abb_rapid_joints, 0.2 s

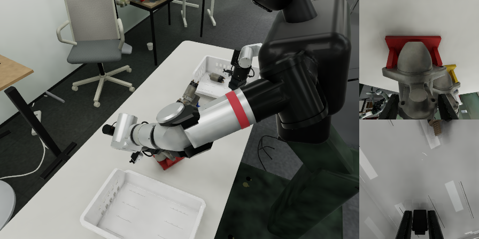R joints -2 -45 6 -93 -39 65 -57, 215 -404 38, 7 -3 -100, -39 -92 0, 20. L joints -69 48 -72 -43 126 67 33, 387 208 129, -16 -55 -82, 92 -39 8, 53. Camera 41 691 913, 31 -61 -73, -89 -45 0
T_ROB_R: MoveAbsJ [-2.0,-44.7,6.4,-93.5,-38.6,65.3,-57.0], vmax, fine, tool0;
T_ROB_R: g_MoveTo 20.0;
T_ROB_L: MoveAbsJ [-68.7,48.2,-71.6,-42.6,125.9,66.9,33.3], vmax, fine, tool0;
T_ROB_L: g_MoveTo 52.6;

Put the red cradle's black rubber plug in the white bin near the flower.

T_ROB_R: MoveAbsJ [-2.1,-44.6,6.2,-93.3,-38.7,65.2,-57.2], vmax, fine, tool0;
T_ROB_R: g_MoveTo 8.5;
T_ROB_L: g_MoveTo 11.2;
